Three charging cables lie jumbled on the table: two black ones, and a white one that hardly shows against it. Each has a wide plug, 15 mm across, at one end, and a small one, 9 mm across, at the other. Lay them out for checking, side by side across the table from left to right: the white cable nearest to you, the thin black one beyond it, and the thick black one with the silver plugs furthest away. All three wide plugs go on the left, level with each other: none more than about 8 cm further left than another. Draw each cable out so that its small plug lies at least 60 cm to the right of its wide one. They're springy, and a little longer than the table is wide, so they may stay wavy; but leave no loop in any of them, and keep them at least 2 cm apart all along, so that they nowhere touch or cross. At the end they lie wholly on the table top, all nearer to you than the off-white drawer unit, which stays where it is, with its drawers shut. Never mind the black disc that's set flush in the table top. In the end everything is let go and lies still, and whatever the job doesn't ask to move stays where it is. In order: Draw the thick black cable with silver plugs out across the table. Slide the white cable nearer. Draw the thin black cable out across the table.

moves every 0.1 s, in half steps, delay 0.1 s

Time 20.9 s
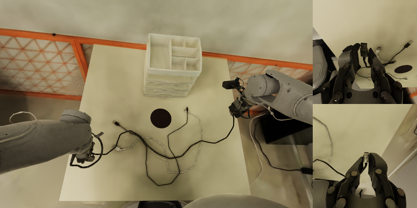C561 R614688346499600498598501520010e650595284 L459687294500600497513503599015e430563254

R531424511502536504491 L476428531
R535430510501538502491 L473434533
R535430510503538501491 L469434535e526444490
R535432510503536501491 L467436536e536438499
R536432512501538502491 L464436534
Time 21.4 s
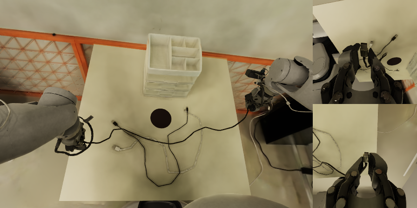C561 R623671347499600499599501485010e657589280 L453670301502600497512502599015e432553247

R534448520503538501491 L465454540
R533464527507538501491 L468468549e532470526
R527488533510536501491 L471492559e540476553
R526504540512536500491e496500502 L465508560500498504490
R526514540512536500491e494508506 L468518563
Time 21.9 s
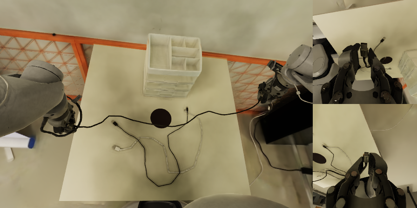C561 R632663353499600505588503453010e658586279 L445662312501600498512501599015e439546252

R529514541512536500491 L472518565500498500490e531514565
R523516542511536503491 L472520565e540514569
R526520543512534500491 L469522565499498503490
R518506529510518497491 L481516540
R512512530509518500491 L487520539
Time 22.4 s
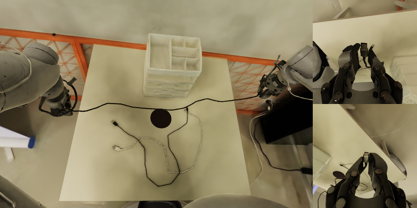C561 R638668363501599515570510429010e655585281 L439666328501600499509501600015e445552267

R507522542511526503491 L486528553e536532558
R510524535507520501491 L487526548e540528556
R507530533508518502491 L483532544499498503490
R503536544512524505491 L482542551
R501534531509520504491 L489536542
